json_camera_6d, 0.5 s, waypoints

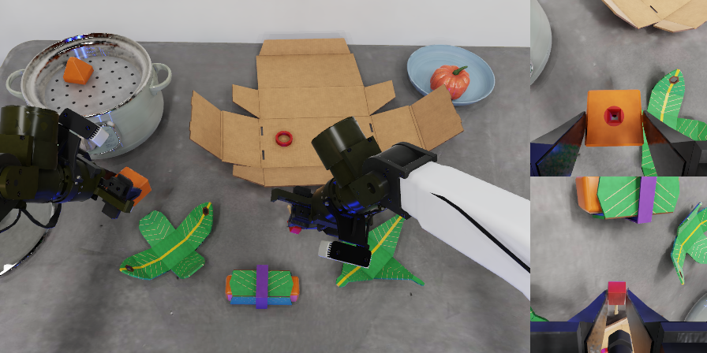R 51 73 676, -45 37 82, -89 -28 -36, 16. L -223 13 672, 36 6 93, 83 45 -34, 50. Camera 689, 1 -57 -82
{"right": {"position": [0.051, 0.073, 0.676], "rotation": [-0.097, 0.885, -0.455, -0.890, -0.281, -0.358], "gripper": 0.016}, "left": {"position": [-0.223, 0.013, 0.672], "rotation": [0.439, -0.892, -0.109, 0.825, 0.448, -0.344], "gripper": 0.050}}

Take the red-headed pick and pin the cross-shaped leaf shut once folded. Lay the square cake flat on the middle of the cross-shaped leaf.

{"right": {"position": [0.051, 0.073, 0.663], "rotation": [-0.203, 0.811, -0.549, -0.837, -0.435, -0.331], "gripper": 0.000}, "left": {"position": [-0.194, 0.052, 0.661], "rotation": [0.517, -0.834, -0.193, 0.744, 0.549, -0.382], "gripper": 0.006}}
